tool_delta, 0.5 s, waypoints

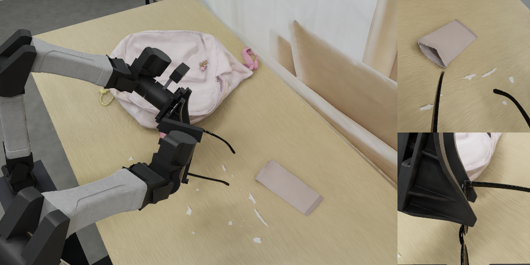R -66 804 650, 8 49 87, 96 19 -19, 3. L -43 814 760, 79 48 -39, -18 -43 -89, 58. Camera 940, -1 73 69, 100 1 0

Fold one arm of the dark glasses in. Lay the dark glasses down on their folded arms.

R502498501501500500497 L499500500499501500485
